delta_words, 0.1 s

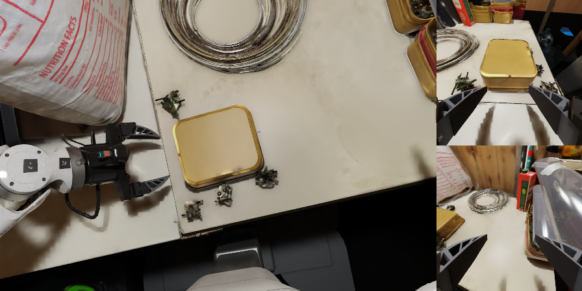R 361 634 147, -40 60 69, 86 -1 51, 89. L -173 765 74, 73 66 17, 25 -4 -97, 90. Camera 852, -7 99 13, 100 7 0

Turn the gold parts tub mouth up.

L left 1 down 1 tipaway 1
